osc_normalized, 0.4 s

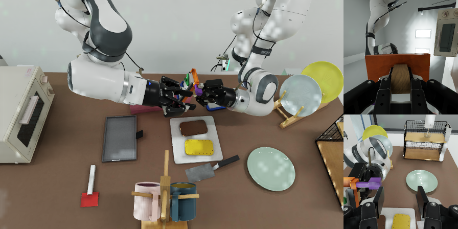R 596 52 335, -11 92 -38, 99 12 -1, 50. L 480 75 261, 6 -92 38, 5 -38 -92, 25. Camera 1059 -28 894, -59 3 -81, 2 100 3

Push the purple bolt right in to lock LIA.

[-0.005, -0.003, 0.002, 0.000, 0.000, 0.000, -0.13, -0.002, -0.002, 0.000, 0.000, 0.000, 0.000, 0.99]
